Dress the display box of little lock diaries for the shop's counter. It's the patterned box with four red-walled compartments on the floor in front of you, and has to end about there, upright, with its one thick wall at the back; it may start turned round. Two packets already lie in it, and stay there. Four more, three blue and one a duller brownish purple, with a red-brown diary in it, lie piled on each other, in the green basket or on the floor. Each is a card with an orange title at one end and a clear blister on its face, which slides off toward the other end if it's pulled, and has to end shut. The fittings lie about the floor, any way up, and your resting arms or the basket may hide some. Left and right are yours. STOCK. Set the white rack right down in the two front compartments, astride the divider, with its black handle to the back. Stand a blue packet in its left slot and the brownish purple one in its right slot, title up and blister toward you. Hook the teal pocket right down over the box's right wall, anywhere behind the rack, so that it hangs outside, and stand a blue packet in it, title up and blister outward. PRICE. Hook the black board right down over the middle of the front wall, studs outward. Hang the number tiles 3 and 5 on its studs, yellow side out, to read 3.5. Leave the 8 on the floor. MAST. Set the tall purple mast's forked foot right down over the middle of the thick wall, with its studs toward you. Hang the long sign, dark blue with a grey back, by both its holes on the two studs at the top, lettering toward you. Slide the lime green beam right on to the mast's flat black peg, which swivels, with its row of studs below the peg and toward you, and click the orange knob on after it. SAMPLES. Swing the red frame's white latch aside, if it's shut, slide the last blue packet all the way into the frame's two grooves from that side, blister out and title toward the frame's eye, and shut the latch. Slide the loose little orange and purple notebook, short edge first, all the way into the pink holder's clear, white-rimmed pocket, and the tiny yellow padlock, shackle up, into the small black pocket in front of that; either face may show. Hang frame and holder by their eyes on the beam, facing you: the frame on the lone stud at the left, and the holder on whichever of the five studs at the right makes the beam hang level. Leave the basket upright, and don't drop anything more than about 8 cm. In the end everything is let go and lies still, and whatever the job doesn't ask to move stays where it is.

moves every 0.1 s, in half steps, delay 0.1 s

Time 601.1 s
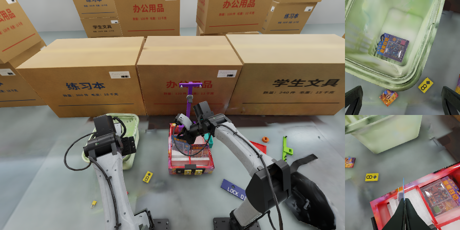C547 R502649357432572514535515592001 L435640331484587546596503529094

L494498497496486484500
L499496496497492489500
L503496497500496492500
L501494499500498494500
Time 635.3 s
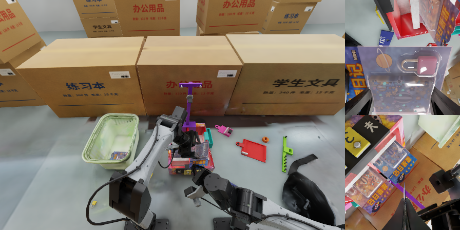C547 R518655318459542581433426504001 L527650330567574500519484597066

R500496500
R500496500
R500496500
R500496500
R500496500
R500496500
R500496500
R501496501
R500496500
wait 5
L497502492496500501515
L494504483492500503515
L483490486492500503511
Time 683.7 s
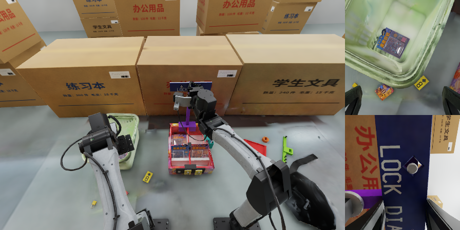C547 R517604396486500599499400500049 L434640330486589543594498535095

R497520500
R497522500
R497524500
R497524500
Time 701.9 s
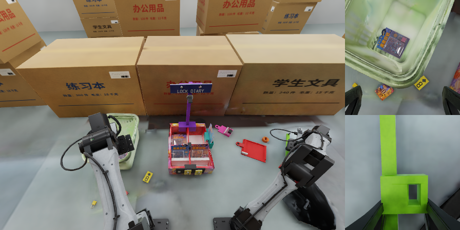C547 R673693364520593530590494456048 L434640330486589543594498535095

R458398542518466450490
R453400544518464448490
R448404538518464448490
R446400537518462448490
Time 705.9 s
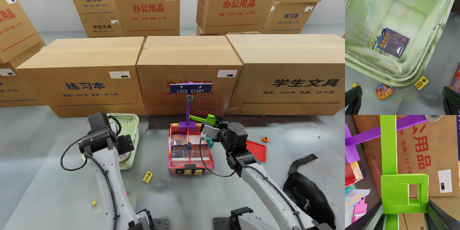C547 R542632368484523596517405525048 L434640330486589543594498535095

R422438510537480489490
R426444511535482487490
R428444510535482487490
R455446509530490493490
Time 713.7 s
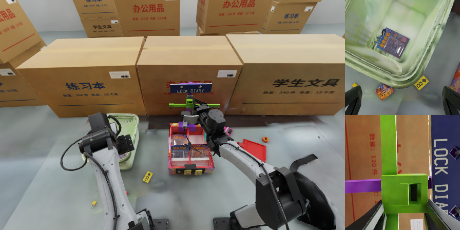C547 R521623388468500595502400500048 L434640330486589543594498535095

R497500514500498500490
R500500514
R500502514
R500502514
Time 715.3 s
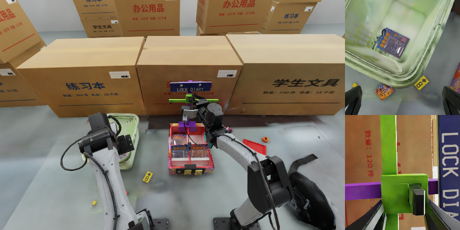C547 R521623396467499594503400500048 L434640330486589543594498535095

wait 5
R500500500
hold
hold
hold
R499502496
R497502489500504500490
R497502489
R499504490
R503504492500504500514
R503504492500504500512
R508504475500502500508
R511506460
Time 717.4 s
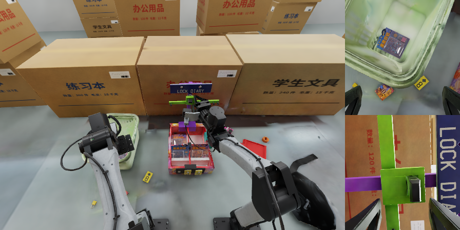C547 R523622391468498595503400499059 L434640330486589543594498535095

R510510467
R508508469
R507506470
R506508469
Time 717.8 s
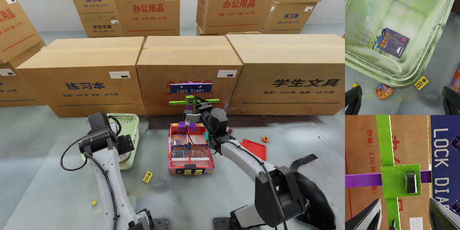C547 R524623388468499595503400499059 L434640330486589543594498535095

R506510472
R504508476
R501508482
R501510484
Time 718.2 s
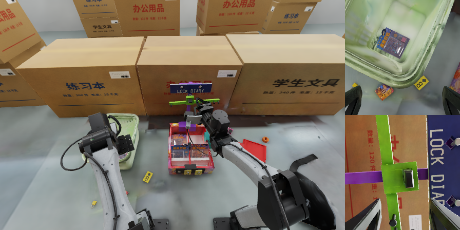C547 R525622386468498595503400499059 L434640330486589543594498535095

R500512486
R500512486
R500512486
R500508489
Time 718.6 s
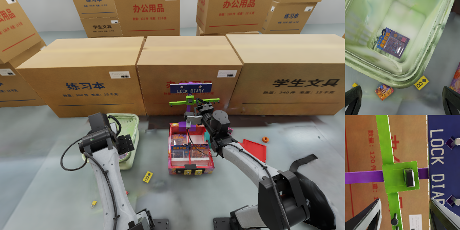C547 R525623386468499595503400500059 L434640330486589543594498535095

R500502492
R499502496
R499504499
R500506500
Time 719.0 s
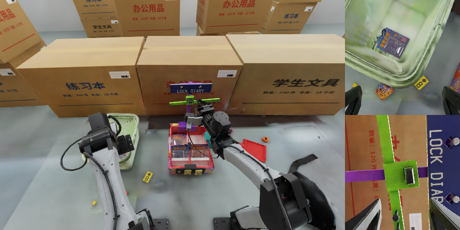C547 R525623385468498595503400499059 L434640330486589543594498535095

R500506500
R499504501
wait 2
R527516493490508507500
R554528486484514513500
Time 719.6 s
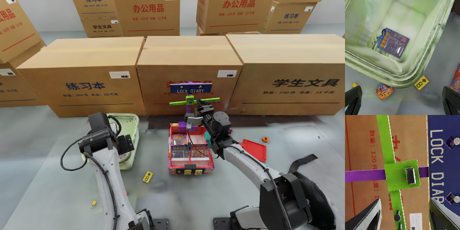C547 R525624384468499595503400500059 L434640330486589543594498535095

R572536479479520518500
R589538484479526521500
R589540487477528523500
R585546491476526521500
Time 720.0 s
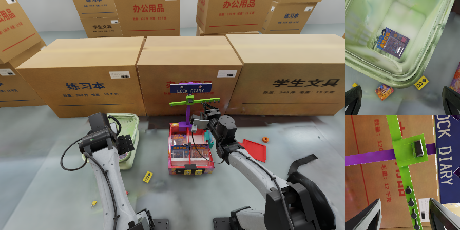C547 R537628381477506597513401509059 L434640330486589543594498535095

R586550493475526523500
R586550493475528523500
R582548494476528521500
R582548494476528521500
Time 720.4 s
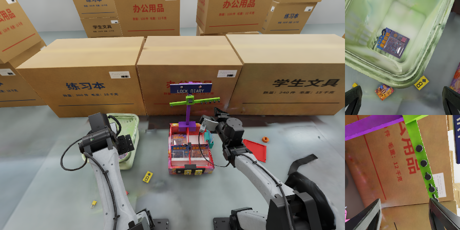C547 R550634380489515598525405518059 L434640330486589543594498535095

R585550497476528521500
R581548496477528520500
R579548497477528520500
R581550498476528521500
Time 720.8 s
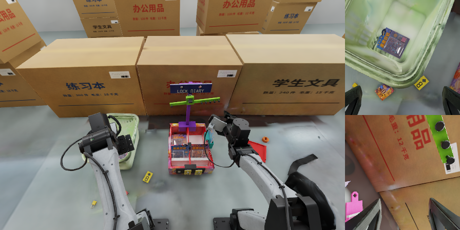C547 R562640381501525597537410523059 L434640330486589543594498535095

R576546500479526518500
R578546504477528520500
R576548508476528521500
R572542513480526520500
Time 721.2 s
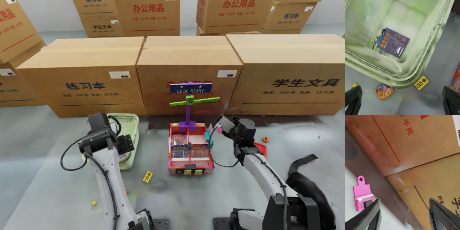C547 R574647380511536593549417527059 L434640330486589543594498535095

R576538511480528520500
R578540513479528521500
R571534511480526520500
R574538511480528523500
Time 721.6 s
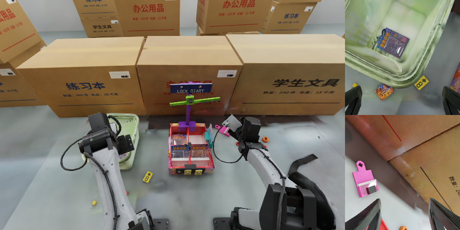C547 R587652382520546586560425527059 L434640330486589543594498535095

R575544510479528524500
R566540510480526523500
R569544507479526524500
R571548506477528525500
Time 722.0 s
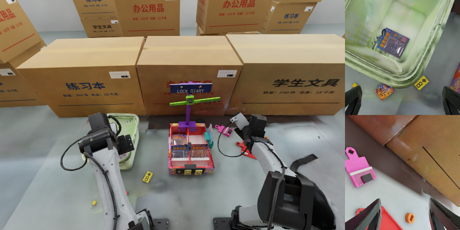C547 R597658383525556579571434524059 L434640330486589543594498535095

R564540507480524523500
R565548506477526525500
R566552504477526528500
R555544504480522525500
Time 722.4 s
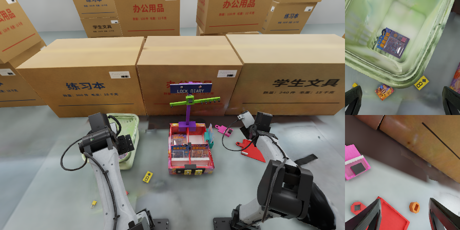C547 R609663385529566569581445519059 L434640330486589543594498535095

R558550498477524528500
R558552498476526533500
R545542500482520527500
R548550494480524531500
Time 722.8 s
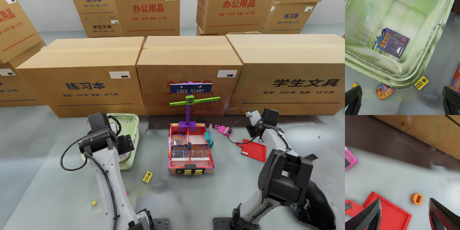C547 R620668386530575559589456511059 L434640330486589543594498535095

R547558490477526534500
R559560494476530538500
R565564489475534542500
R559566483473536544500
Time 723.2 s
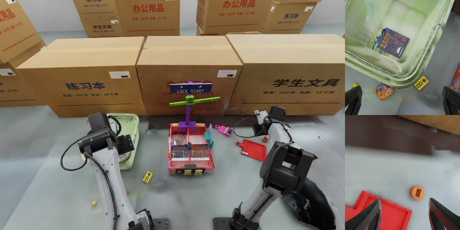C547 R631674386526583548595470500059 L434640330486589543594498535095

R552562484476536544500
R528550483480524534500
R521548482483522531500
R518544482486520528500
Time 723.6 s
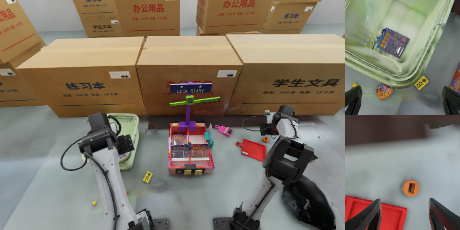C547 R640679385520590538598484486059 L434640330486589543594498535095

R527540490489520525500
R520538489489516523500
R514538486490516521500
R508536486490514521500
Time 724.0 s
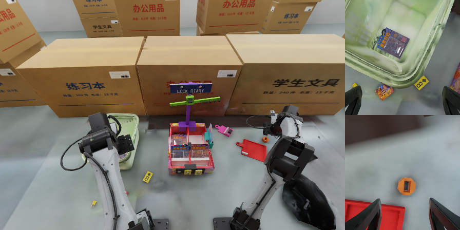C547 R644681385517592534597491477059 L434640330486589543594498535095

R510536487490512518500
R513536490490512518500
R511536489490512518500
R510536487490510518500
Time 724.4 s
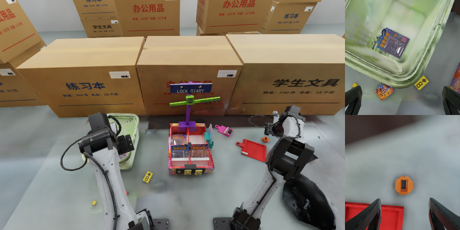C547 R647683385515594532596495471059 L434640330486589543594498535095

R508536486490508518500
R503532486492506514500
R497530489493504513500
R493528490493502510500
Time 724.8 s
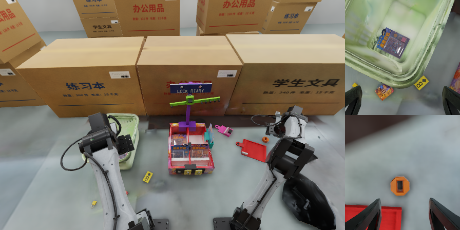C547 R649684384512595530594498467059 L434640330486589543594498535095

R494526492493500510500
R496526493494500508500
R497522494496498507500
R499516496
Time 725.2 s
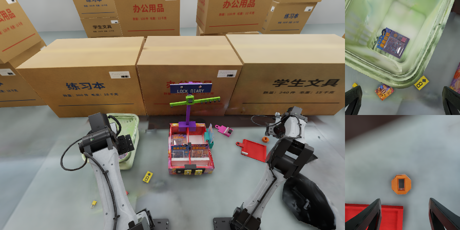C547 R648687383510595528594500467059 L434640330486589543594498535095

R500506497
hold
hold
hold
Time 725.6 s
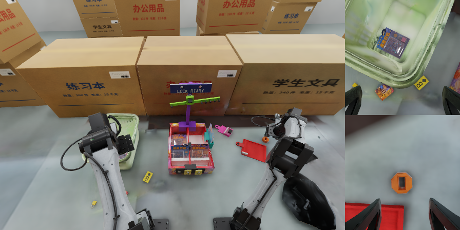C547 R648688383508596528594502467059 L434640330486589543594498535095

R500522511501498499500
R503540520503496497500
R501546521504494496500
R497554520503494497500
R494550517
R497542517
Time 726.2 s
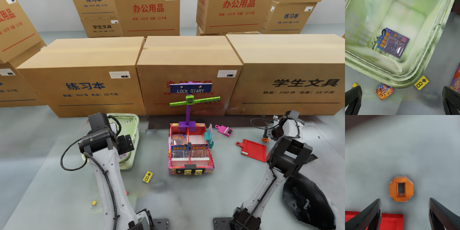C547 R649694384508596528595501468059 L434640330486589543594498535095

R497536514501496499500
R494526511
R494524511
R494522511
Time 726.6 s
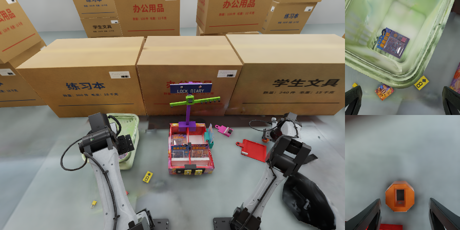C547 R649698385508596528595502468059 L434640330486589543594498535095

R494524511
R493528510
R492532508
R490526507
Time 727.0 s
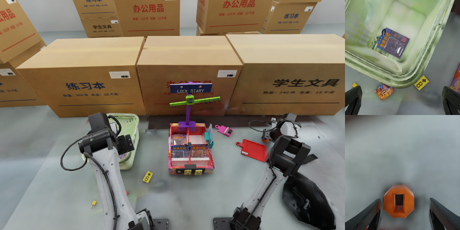C547 R650700385509595529595501468059 L434640330486589543594498535095

R490520507
R489514506
R490512507
R489512506
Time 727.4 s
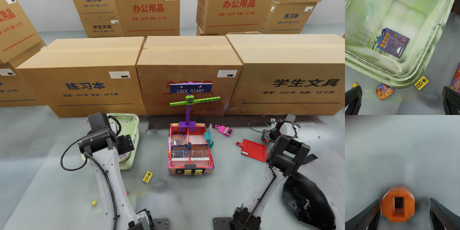C547 R650701386509595529595501468059 L434640330486589543594498535095

R489512506
R490510504
R493506504
R499502504
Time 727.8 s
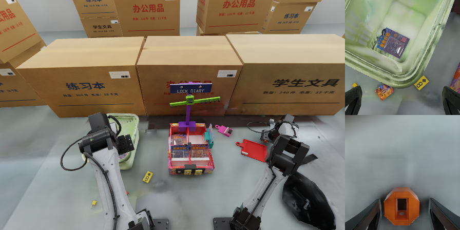C547 R649703386508595529595501469059 L434640330486589543594498535095

hold
hold
hold
R493504490494500503465
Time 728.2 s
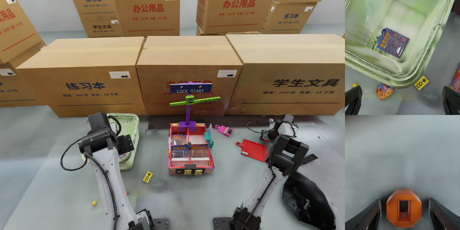C547 R649703386508595529595501469059 L434640330486589543594498535095

R487508482490500507465
R500472494497500500482
R513436510503500494489
R511404523516508487489
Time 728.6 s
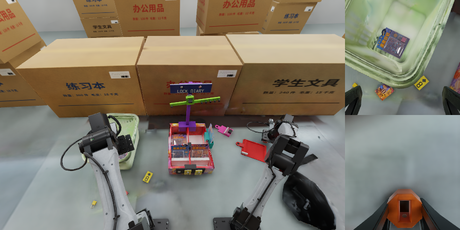C547 R648701386508596528595501470035 L434640330486589543594498535095

R510382533527516482489
R479380521532524482490
R463360520542532480490
R455344520552536479490
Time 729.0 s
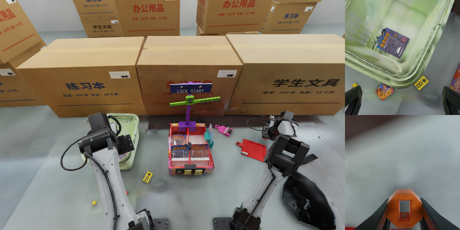C547 R644693387513593534593500464035 L434640330486589543594498535095

R455336526559540477490
R452342520564540482490
R446350514564540484490
R438354509564538490490
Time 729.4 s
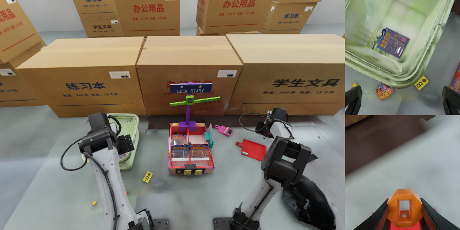C547 R630678387524583551588504452035 L434640330486589543594498535095

R431352504566538493490
R422352499568534497490
R417354493571534500490
R426366492566530504490
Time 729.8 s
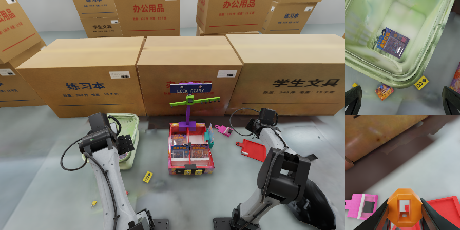C547 R613664385530569566582516446035 L434640330486589543594498535095

R439380490562526506490
R450390490555524507490
R475408492544522504490
R469410489544518507490
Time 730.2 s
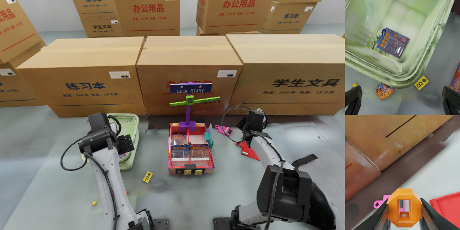C547 R600655383531556577579530446035 L434640330486589543594498535095

R462410485545516508490
R443408477548514511490
R459410485542514508490
R463408483542514511490
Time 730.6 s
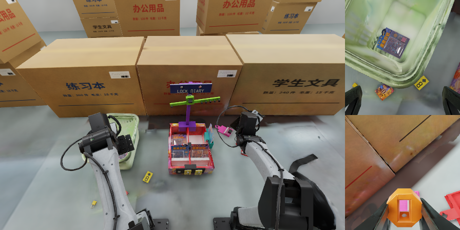C547 R589650381529547583577541450035 L434640330486589543594498535095

R462412482544514515490
R449414475545514517490
R460422480540512514490
R463418480541512518490
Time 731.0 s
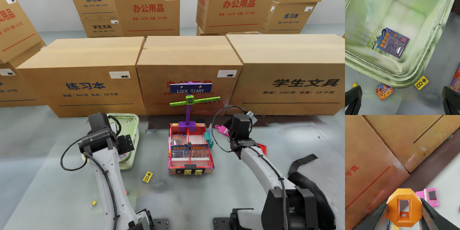C547 R579645379526538589574551456035 L434640330486589543594498535095

R460418477542512520490
R449416472544510524490
R463424477540510520490
R469422477540512523490
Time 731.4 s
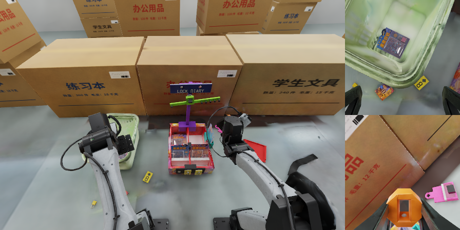C547 R568640377522529593570562464035 L434640330486589543594498535095

R463424475538512527490
R450422470541510530490
R442420468542508534490
R446420469542512540490
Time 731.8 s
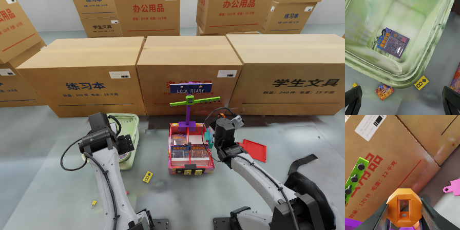C547 R557636375518521596564572472035 L434640330486589543594498535095

R456424470540512540490
R455426472538514541490
R452430475537516545490
R459440479533516541490
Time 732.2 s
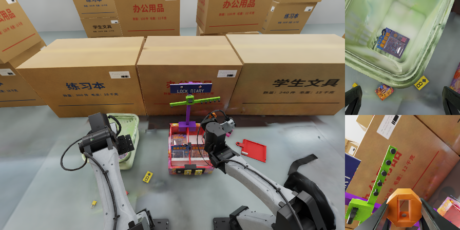C547 R544631371515511598552584483035 L434640330486589543594498535095

R456440485531518545490
R455434486533520549490
R463432486530518544490
R463440489528520545490
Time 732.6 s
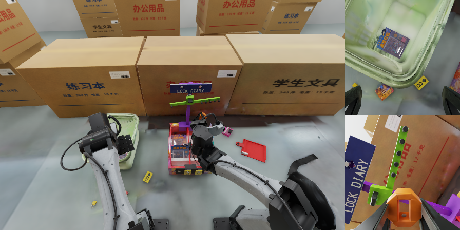C547 R532630370515505599538592489035 L434640330486589543594498535095

R472446492526524545490
R473450496523522542490
R479456499520520537490
R492458503517520534490
